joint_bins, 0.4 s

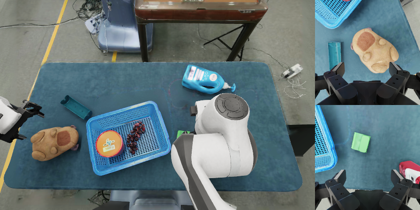R joints -2 -19 14 -152 7 133 -46, 386 -172 203, -2 1 -100, 12 -99 -1, 85. L joints 11 -16 15 -141 5 125 94, 398 450 260, 0 0 -100, -89 45 0, 85. Camera 253 -31 859, 38 3 -92, 5 -100 -2

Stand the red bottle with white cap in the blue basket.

118 116 106 119 117 125 90 254 128 128 128 128 128 128 128 255
